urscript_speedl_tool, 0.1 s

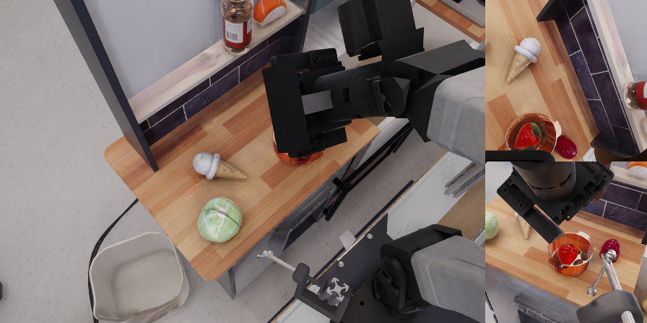R 91 468 333, -56 74 36, -21 -55 81, 74. Camera 679, 1 89 45, 100 -1 0

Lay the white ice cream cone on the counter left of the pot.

speedl(in_tool([-0.002, -0.015, -0.009, -0.02, -0.07, -0.10]), a=5)
rq_move(0)
